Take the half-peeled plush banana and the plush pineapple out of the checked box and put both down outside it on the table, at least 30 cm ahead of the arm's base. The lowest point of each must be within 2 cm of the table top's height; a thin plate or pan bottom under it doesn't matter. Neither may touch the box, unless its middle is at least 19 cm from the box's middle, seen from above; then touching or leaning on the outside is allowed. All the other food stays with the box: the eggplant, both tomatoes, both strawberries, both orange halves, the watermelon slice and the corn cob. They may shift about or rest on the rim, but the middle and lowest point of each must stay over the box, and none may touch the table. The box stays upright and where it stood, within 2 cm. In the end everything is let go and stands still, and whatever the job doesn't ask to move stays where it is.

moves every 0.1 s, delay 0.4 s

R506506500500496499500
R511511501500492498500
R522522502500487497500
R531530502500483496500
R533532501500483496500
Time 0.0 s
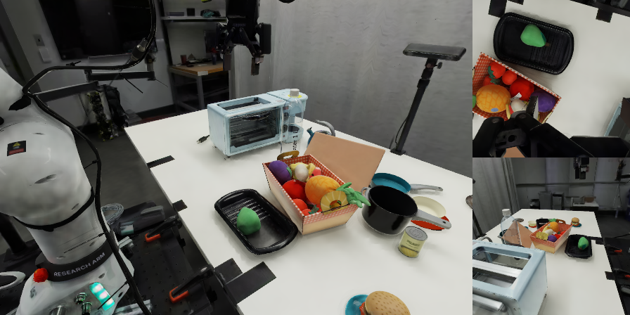C529 R501528396492600497427496568088e411461326

R535534501501482495500
R536535501501481495500
R535534501501480495500
R535535501500479495500
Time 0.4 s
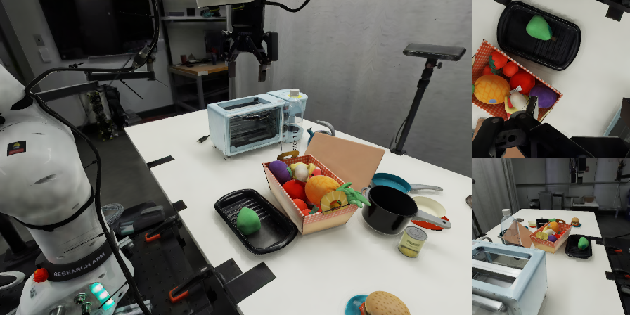C529 R506534397495600497420498560088e413461327

R535535502500479494500
R532532503500480495500
R531533503500479494500
R532533503501477494500
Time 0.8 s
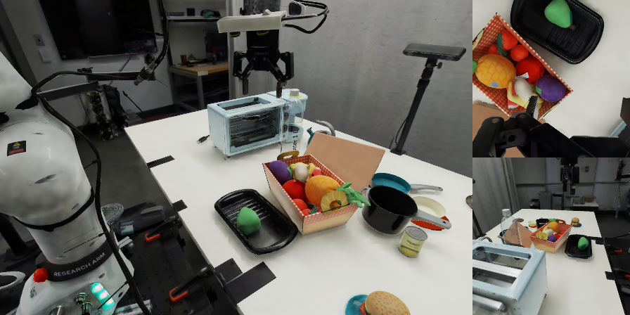C529 R515545397499600498411500546088e418461331

R527528502501480495500
R527530502500479494500
R528532503500477494500
R522525503500481494500
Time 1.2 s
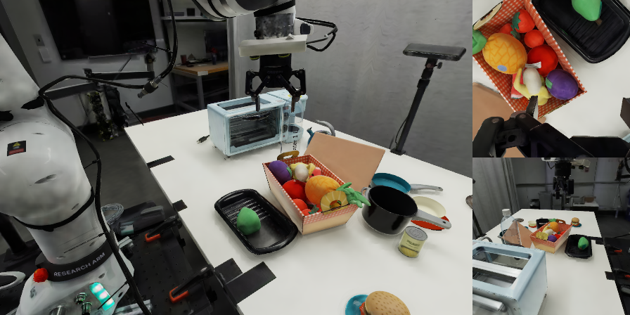C529 R524555398504600498404504528088e424461334

R522527502500479494500
R524529502501477494500
R524531502501474493500
R522531502501475493500
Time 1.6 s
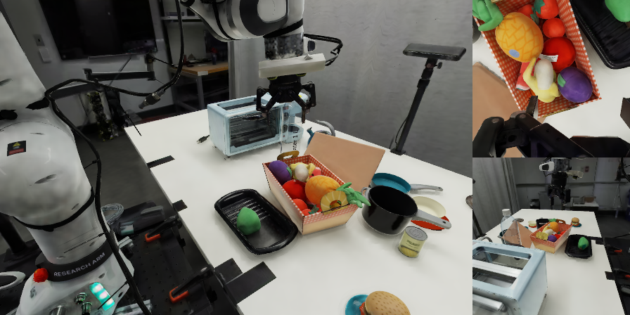C529 R532564399509600500401509508088e430462337

R517525503501479495500
R513520503501481495500
R511516504502483496500
R509513504502485496500
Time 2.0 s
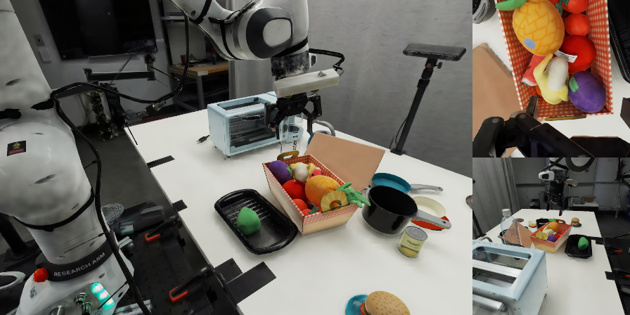C529 R538573399514599503402514487088e434463340

R507511503502487497500
R506508502502490497500
R506507501502491497500
R505507501502491497500
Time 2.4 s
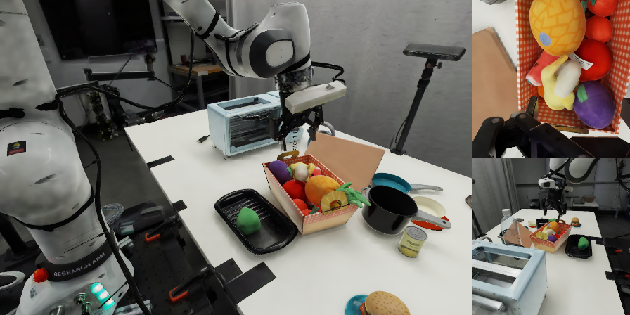C529 R542580399517598506407518469088e438464343

R505507501502491497500
R505508501502490497500
R505505500502493498500
R504503499502495499500
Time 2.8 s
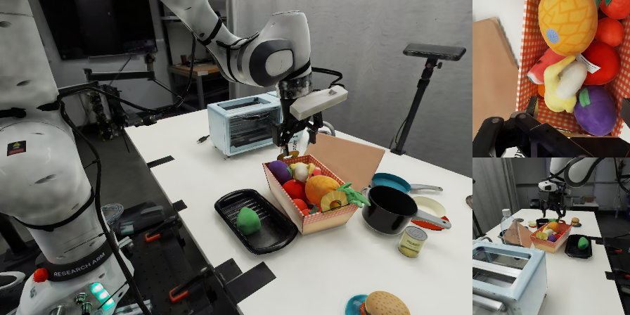C529 R543583400518598508411520460088e440465344

R504500499502498499500
R504499500
R504498500
R503498500
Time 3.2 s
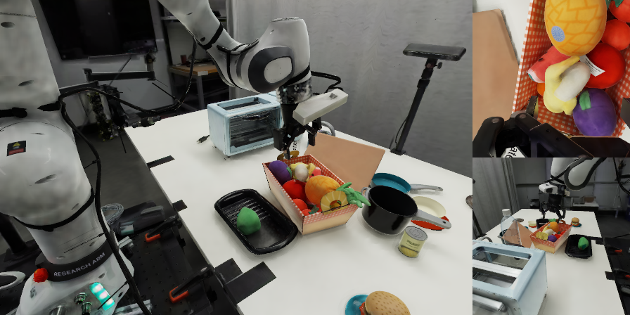C529 R544586400519598509414521453088e441465344

R503499500
hold
hold
hold
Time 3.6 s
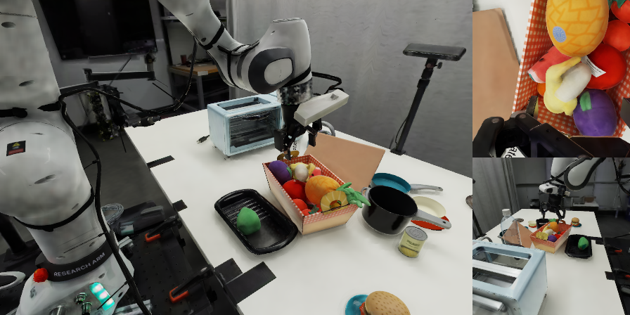C529 R544586400519598510415522453088e441466344

hold
hold
R500501500500502500500
R501501500500503500500
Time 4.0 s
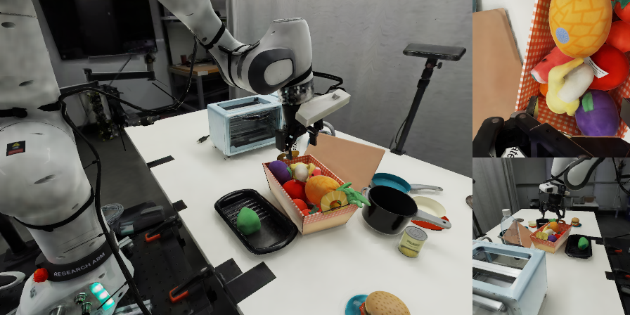C529 R545586400520597511415523452088e441466344

R502503501500509500500
R504504501500514501500
R507515503499516501500
R512524504498515501500
R514532505498511500500
R515534506498507499500
R514530506498504499500
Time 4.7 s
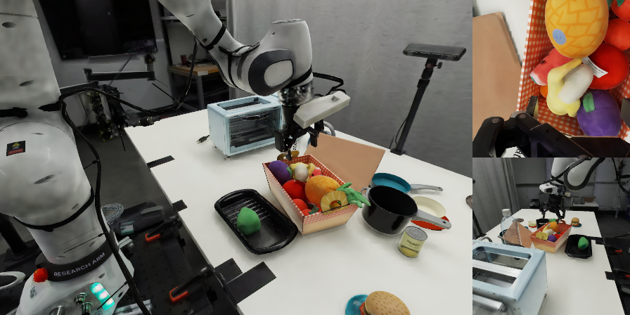C529 R545587400520597511412523458088e442466345

R513525506498503499500
R512519506498503499500
R511514506
R510511505
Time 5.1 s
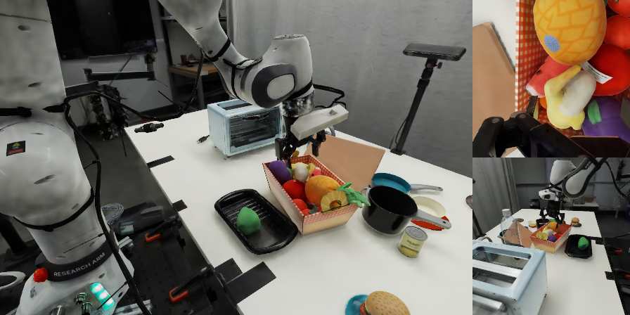C529 R546595400520598509408522466088e447468348

R509508505
R508507505
R508507505
R508508505
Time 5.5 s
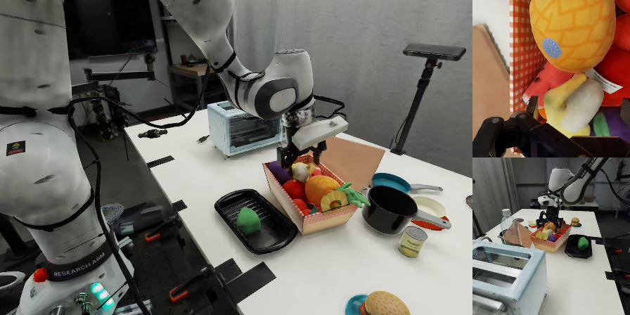C529 R548602400520598508408522467088e451471351

R507508505
R507506504
R506503504
R506501504
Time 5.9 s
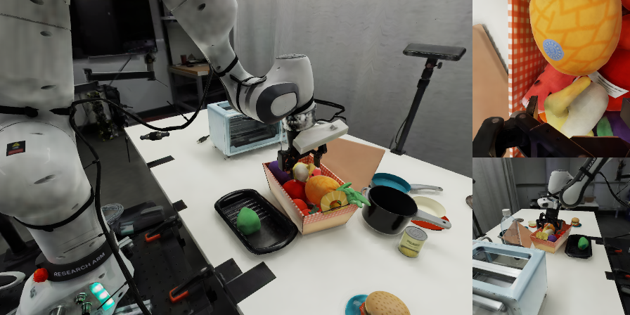C529 R549604401520598508408522467088e453472353

R505499504
R505499504
R505499504
R504500504
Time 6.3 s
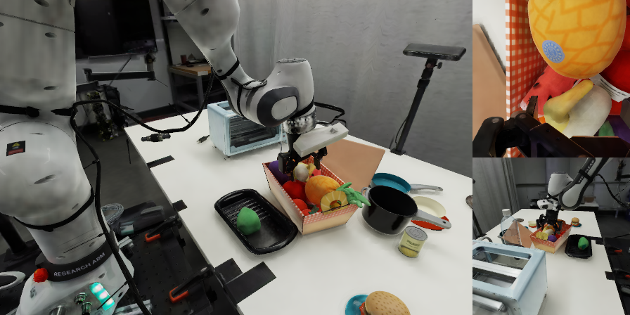C529 R549606401520598508408522467088e454473353

R502501503
R501501502
hold
hold
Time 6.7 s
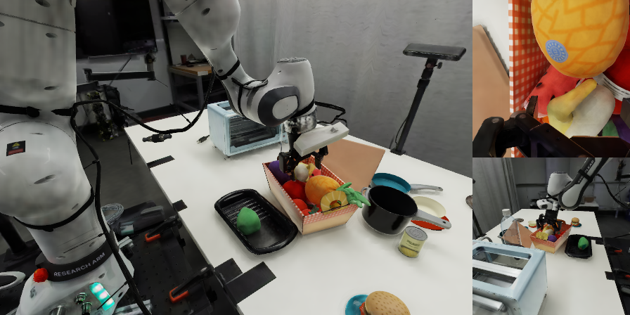C529 R550606401521597508408522468088e455473354

R498499499
R498499498
R498499498
R499499498
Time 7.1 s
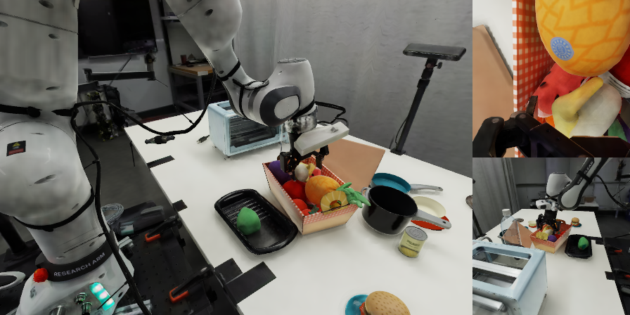C529 R551606402521597507408523469088e455474354

R499499499
hold
hold
hold
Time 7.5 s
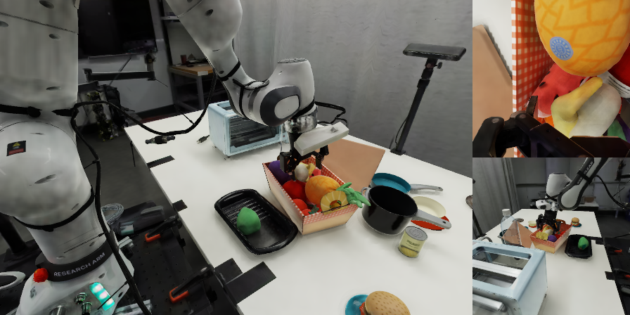C529 R551606402521598507408522469088e455474354

R499498500500499500460
R499498499500500500460
R499498499500500500460
R499499499500500500460
R499499499500500500460
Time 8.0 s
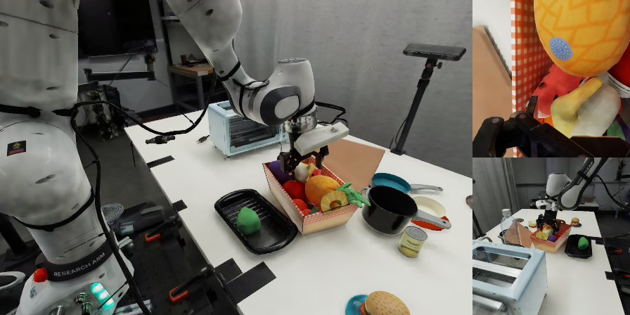C529 R551606402521598507408522469086e455474354

R499500500500499500460
R499500500500499500460
R499500500500500500460
R499500500500500500460
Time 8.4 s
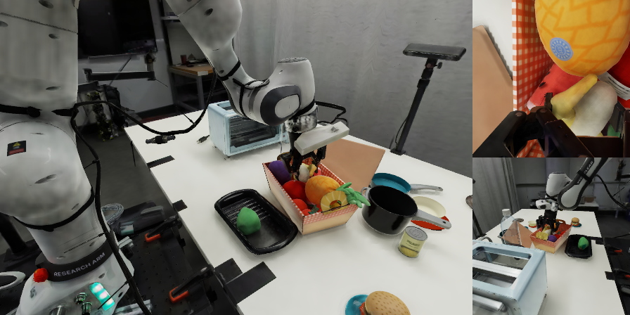C529 R551606402521598507408522469057e455474354

hold
hold
hold
hold
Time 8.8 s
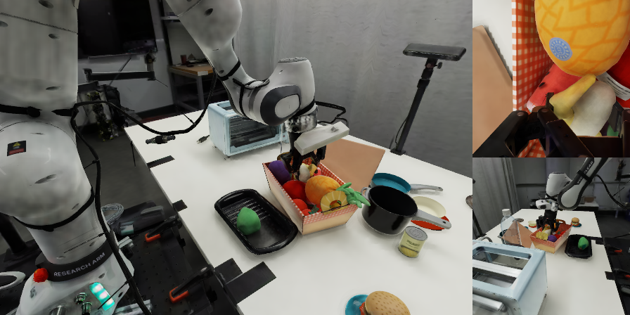C529 R551606402521598507408522469056e455473354

R499493500
R499486499
R499467499
R499451500
R496439502
R493433504
R491446505
R490460505
R493479504
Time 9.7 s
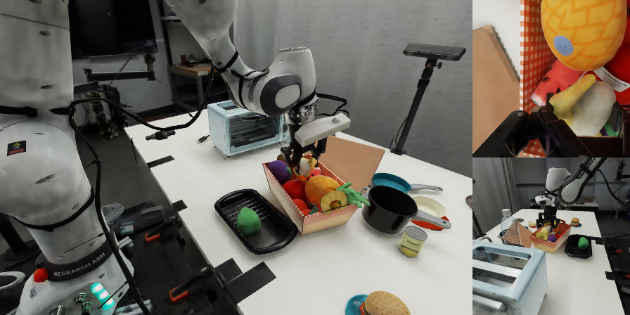C529 R550598402520598506408521468056e451471351

R497493502
hold
R500504501
R501504501
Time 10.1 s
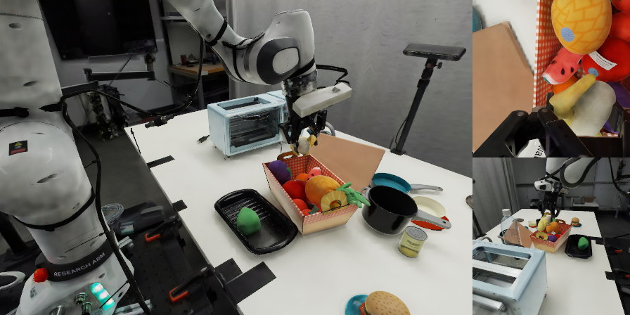C529 R548581403521598507408522468056e443466346

R501503501
R501503501
R502503502
R502502502
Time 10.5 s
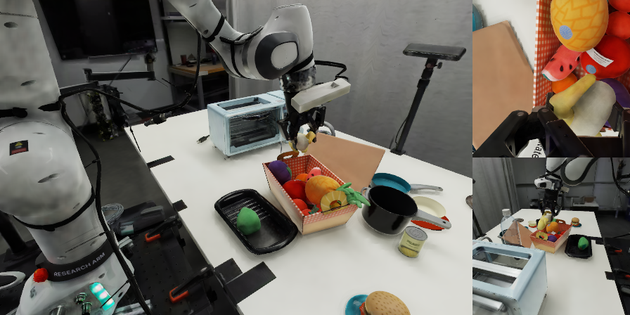C529 R547580403521598507408522468056e441466345

R502502502
R502501502
R502500502
R503500502
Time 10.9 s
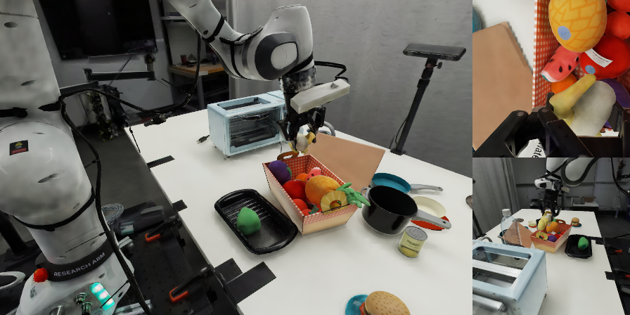C529 R547580403520598506408521469056e441466345

R503499502
R503499502
R502499502
R502500501
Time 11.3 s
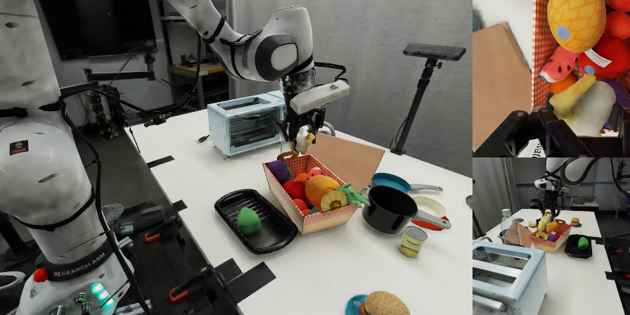C529 R547581403520598506407521469056e442466345

hold
hold
hold
hold
hold
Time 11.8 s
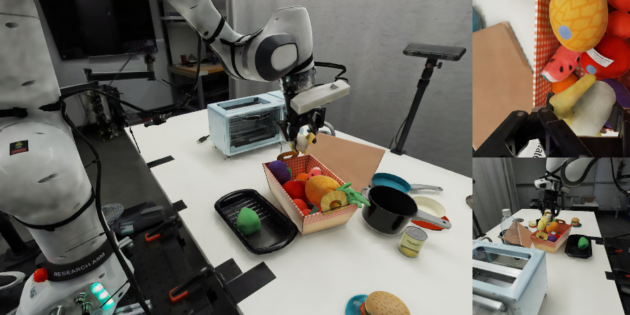C529 R547581403521598507408522469056e442466345

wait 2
R490500506501499501490
R481500512502499503490
R468500519503499504490
R458500523503500505490
R452499523504501506490
R447497522504501507490
R445496520504501507490
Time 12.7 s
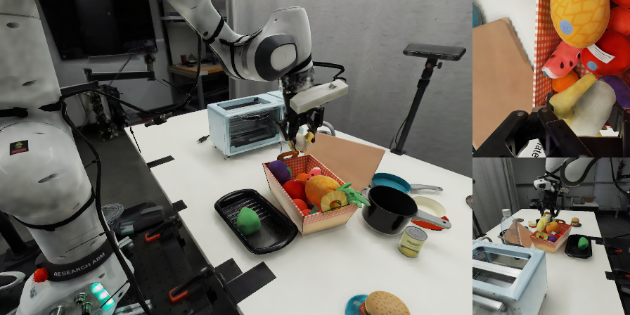C529 R546581406521598507408522468056e442466346

R444495519504500507490
R455495511503500506490
R455498511503501507490
R454501512503501507490
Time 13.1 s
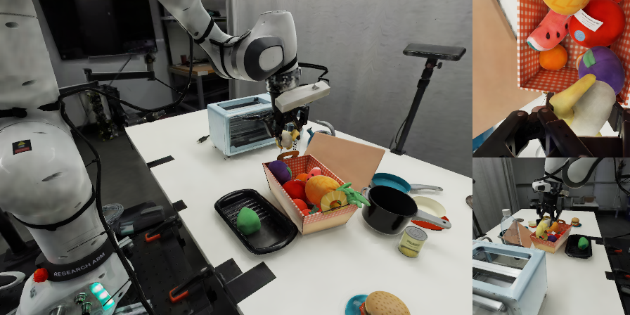C529 R536582415517598510407519468056e440465347

R449504515504501508490
R457503511503500507490
R458508511503500507490
R459513511504501507490
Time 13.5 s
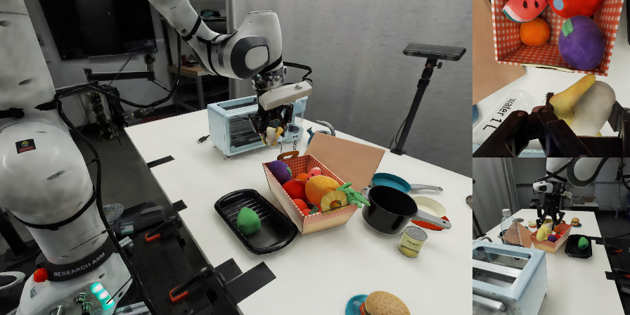C529 R526582421513598513407516468056e436464346

R456518514505501508490
R464515510504500506490
R470523509504500506490
R475531509505499506490
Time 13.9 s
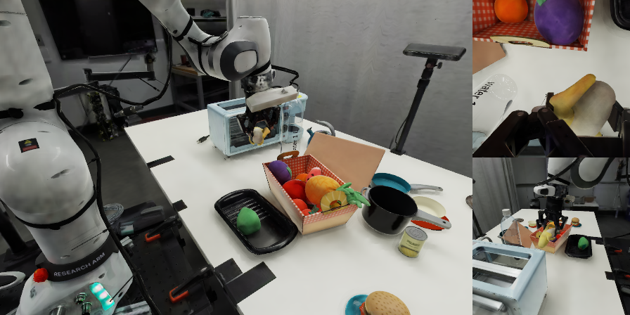C529 R514585428506599515406511468056e434464347

R475539510505499507490
R481533507504498505490
R486537504504498505490
R490539503504498504490
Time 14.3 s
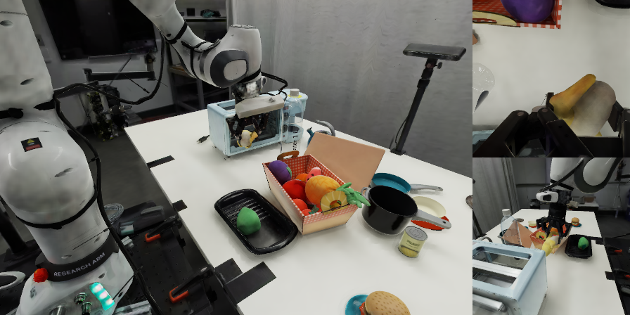C529 R506590431501598518405507469056e434465348

R492541501505498505490
R494535500504498504490
R496532498503498502490
R499526498502498501490
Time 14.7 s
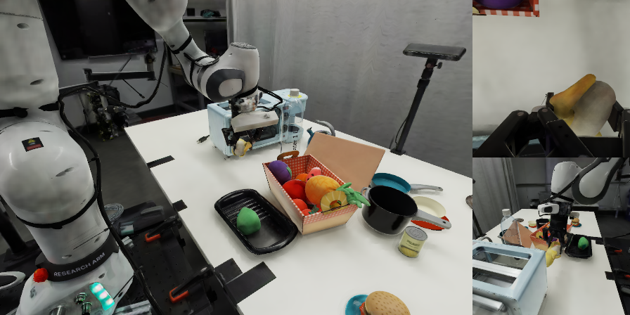C529 R501600434496598521405502470056e438467353

R500522499502498500490
R500518500
R501515500
R501511500
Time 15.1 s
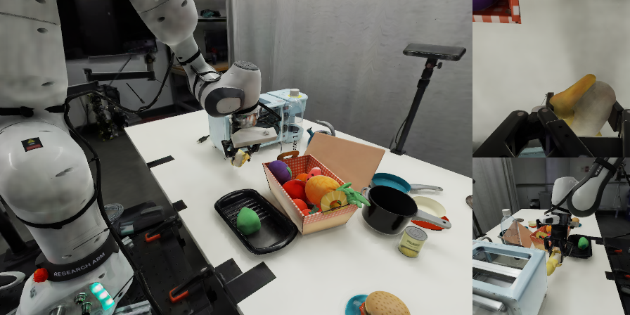C529 R499611434492597523405499469056e443470358

R502509500
R502508500
R502509500
R501509500
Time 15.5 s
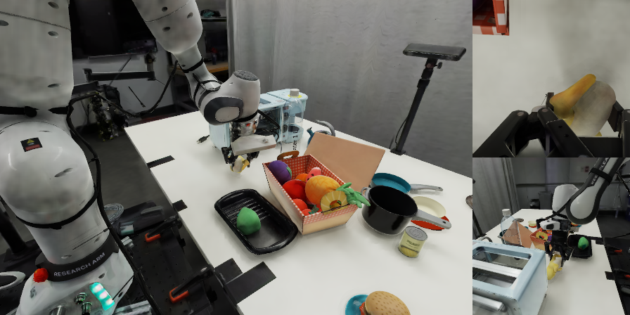C529 R498617434492597523405500469056e446472361

R501508500
R501505500502498500532
R501502499502498500532
R501501499502498500532
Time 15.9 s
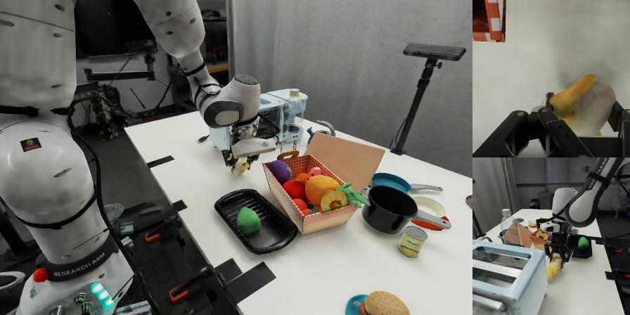C529 R499619434492597523405500469056e448473362

R501500499502499500524
R501500499502499500516
R501500499501499500507
hold
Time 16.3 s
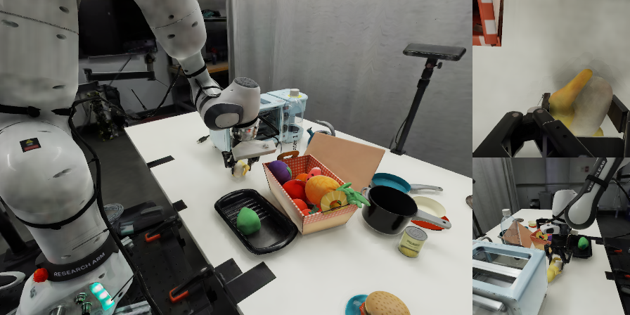C529 R499621434492597523405500469072e449474363

hold
hold
hold
hold
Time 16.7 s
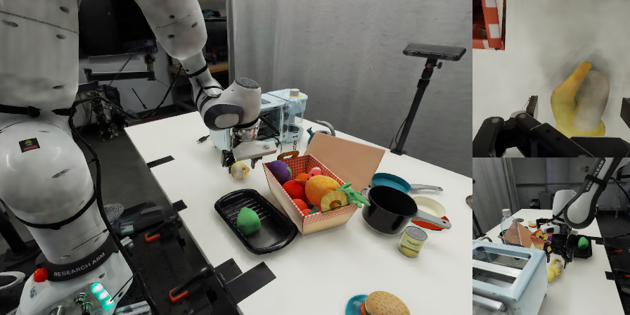C529 R499621434492597524405500468088e449474363

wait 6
R499489499
R499479499
R500458499500499499500
R499439498
R503424490497498496500
R507417482496497494500
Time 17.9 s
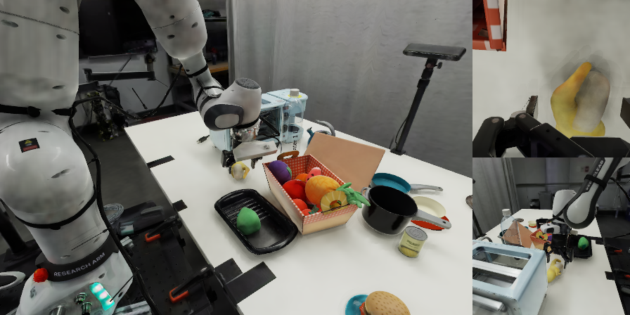C529 R499620434492597525405500468088e448474362

R517423469495496492500
R523433458495496491500
R526454451494497492500
R527471449494498493500
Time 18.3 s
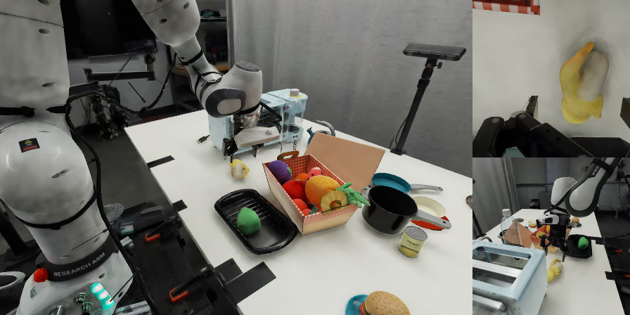C529 R501607436494597525407503465088e443470357

R527483450495498495500
R517491462496498497500
R518495463496497497500
R521496463496496497500
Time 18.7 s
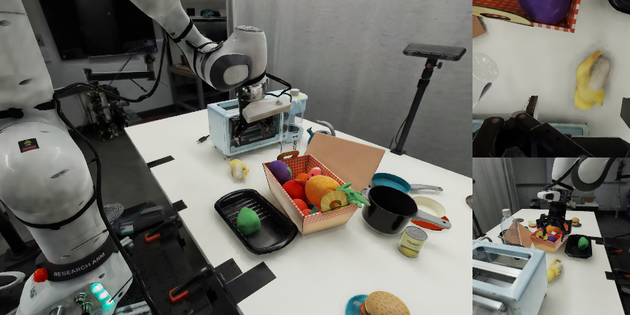C529 R510588428502597523409512460088e434464346

R526497459496496496500
R520496465496497497500
R522496465497497496500
R524496465497496496500
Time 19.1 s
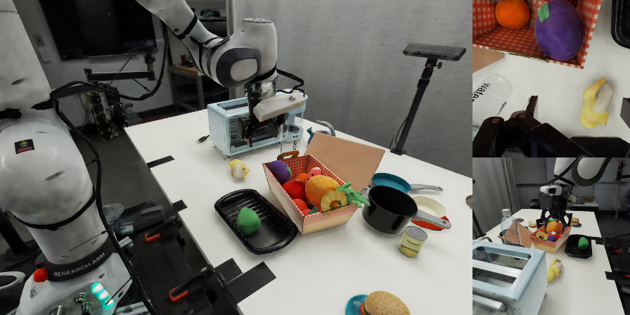C529 R518585419506598521410515459088e433463343

R529496462497496495500
R524496469497497495500
R527497468497497495500
R529498468497497495500
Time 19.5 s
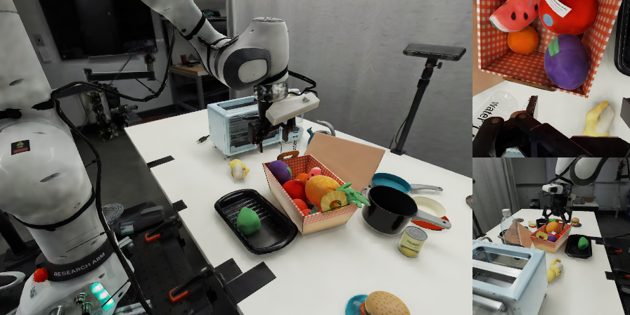C529 R526585410509598519412516456088e434463342

R534499464497496494500
R528500471497497496500
R530503470497497496500
R530505472496497496500
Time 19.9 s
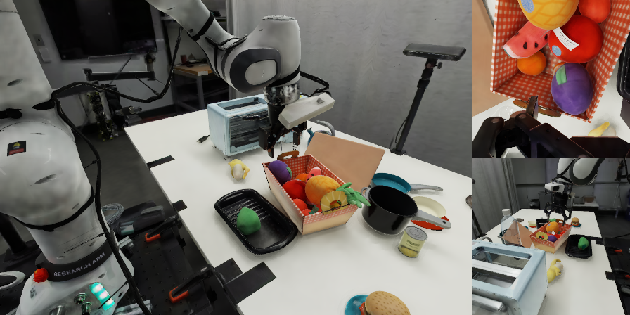C529 R533585400512598518414520453088e435463340

R531506473497497495500
R529507474497497496500
R522505481497498497500
R518505485498498498500
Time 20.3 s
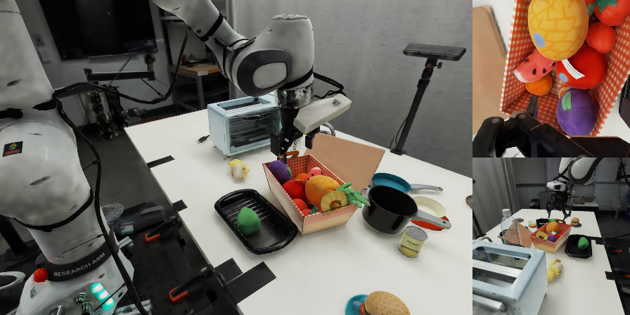C529 R541585392516597517416523451088e437464340

R516504488498498498500
R515504488498498498500
R514504488
R513504489
